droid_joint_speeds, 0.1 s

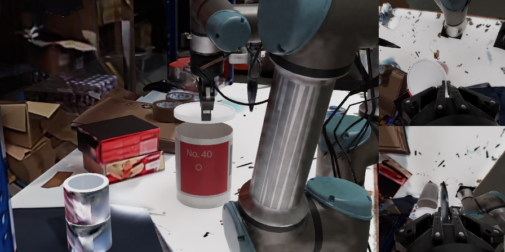R joints -128 -88 -94 -119 117 -144, 256 -403 330, -8 64 -76, -99 -13 0, 25. L joints 33 -109 121 -116 -94 -76, 315 -101 261, 7 -23 -97, -30 92 -24, 9. Camera 6 1125 670, 26 -91 -33, -96 -27 0

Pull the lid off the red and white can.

[0.00, 0.00, 0.00, 0.00, 0.00, 0.00, 1.00, 0.38, -0.51, 0.22, 0.34, -0.13, 0.57, 1.00]
